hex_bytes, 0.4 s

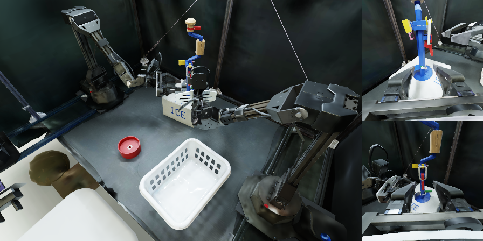R 44 410 605, -8 -6 99, 100 1 8, 46. L -9 480 678, 99 10 8, 8 2 -100, 53. Camera 654, 0 73 68, 100 0 0

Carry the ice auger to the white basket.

7F28028877F57E27F24068098088028008008001FF
